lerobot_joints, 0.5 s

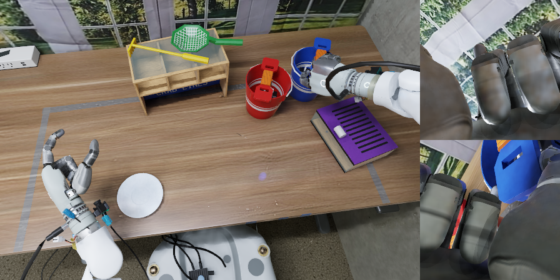R joints -43 -62 -12 -93 -123 33 -27, 647 -395 163, 84 -38 -40, -41 -91 1, 47, tips -62 -134 235, -58 -194 236, -23 -142 136, -2 -144 133, 17 -150 125. L joints 81 3 0 -102 24 -21 37, 497 266 207, 89 -45 -6, 45 89 -1, 75, tips -88 121 221, -90 210 221, -45 148 126, -24 151 123, -4 157 116. Camera 158 3 772, 46 -6 -89, -15 -99 -1
{"right_j1.pos": -43.1, "right_j2.pos": -62.5, "right_j3.pos": -12.3, "right_j4.pos": -92.8, "right_j5.pos": -122.8, "right_j6.pos": 32.5, "right_j7.pos": -27.4, "right_grip.pos": 50, "right_thumb_x.pos": -61.6, "right_thumb_y.pos": -133.9, "right_thumb_z.pos": 234.7, "right_index_x.pos": -58.5, "right_index_y.pos": -193.8, "right_index_z.pos": 236.3, "right_middle_x.pos": -23.2, "right_middle_y.pos": -142.5, "right_middle_z.pos": 136.3, "right_ring_x.pos": -2.2, "right_ring_y.pos": -144.2, "right_ring_z.pos": 133.0, "right_little_x.pos": 17.5, "right_little_y.pos": -150.2, "right_little_z.pos": 125.2, "left_j1.pos": 81.1, "left_j2.pos": 2.9, "left_j3.pos": 0.4, "left_j4.pos": -101.8, "left_j5.pos": 23.9, "left_j6.pos": -20.8, "left_j7.pos": 36.9, "left_grip.pos": 79, "left_thumb_x.pos": -88.0, "left_thumb_y.pos": 121.2, "left_thumb_z.pos": 220.7, "left_index_x.pos": -89.9, "left_index_y.pos": 209.9, "left_index_z.pos": 221.2, "left_middle_x.pos": -44.9, "left_middle_y.pos": 148.0, "left_middle_z.pos": 125.8, "left_ring_x.pos": -24.1, "left_ring_y.pos": 150.6, "left_ring_z.pos": 123.1, "left_little_x.pos": -4.4, "left_little_y.pos": 156.8, "left_little_z.pos": 115.8}

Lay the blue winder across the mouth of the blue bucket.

{"right_j1.pos": -43.6, "right_j2.pos": -61.8, "right_j3.pos": -12.8, "right_j4.pos": -92.0, "right_j5.pos": -123.5, "right_j6.pos": 30.8, "right_j7.pos": -27.7, "right_grip.pos": 76, "right_thumb_x.pos": -66.0, "right_thumb_y.pos": -124.5, "right_thumb_z.pos": 234.8, "right_index_x.pos": -61.9, "right_index_y.pos": -202.8, "right_index_z.pos": 236.2, "right_middle_x.pos": -23.2, "right_middle_y.pos": -142.5, "right_middle_z.pos": 136.3, "right_ring_x.pos": -2.2, "right_ring_y.pos": -144.2, "right_ring_z.pos": 133.0, "right_little_x.pos": 17.5, "right_little_y.pos": -150.2, "right_little_z.pos": 125.2, "left_j1.pos": 81.1, "left_j2.pos": 2.9, "left_j3.pos": 0.4, "left_j4.pos": -101.8, "left_j5.pos": 23.9, "left_j6.pos": -20.8, "left_j7.pos": 36.9, "left_grip.pos": 81, "left_thumb_x.pos": -88.0, "left_thumb_y.pos": 121.5, "left_thumb_z.pos": 220.7, "left_index_x.pos": -89.7, "left_index_y.pos": 209.4, "left_index_z.pos": 221.3, "left_middle_x.pos": -44.9, "left_middle_y.pos": 148.0, "left_middle_z.pos": 125.7, "left_ring_x.pos": -24.1, "left_ring_y.pos": 150.6, "left_ring_z.pos": 123.1, "left_little_x.pos": -4.4, "left_little_y.pos": 156.8, "left_little_z.pos": 115.8}
